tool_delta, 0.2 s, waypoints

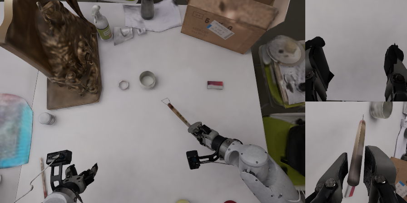R 159 737 74, -59 65 48, -27 -72 64, 19. L -242 708 -73, 4 90 44, 97 -15 20, 68. Camera 940, 0 97 25, 100 0 0

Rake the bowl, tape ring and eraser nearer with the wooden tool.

R470516491503494506481 L487481486495512511504
